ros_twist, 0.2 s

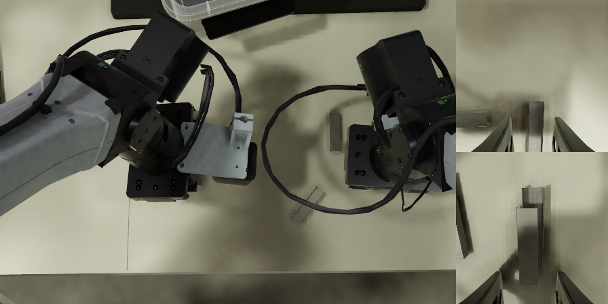R 214 -172 15, 16 -1 -99, -6 -100 0, 40. L 201 52 30, -1 -30 -95, -100 5 -1, 31. Camera 10 17 713, 30 -1 -95, 1 -100 2

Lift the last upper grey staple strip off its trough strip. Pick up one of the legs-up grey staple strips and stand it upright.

right_twist: {linear: {x: 0.000, y: 0.000, z: 0.000}, angular: {x: 0.00, y: 0.00, z: 0.00}}
right_gripper: {position: 0.040}
left_twist: {linear: {x: -0.003, y: 0.002, z: -0.021}, angular: {x: 0.01, y: 0.03, z: 0.01}}
left_gripper: {position: 0.031}
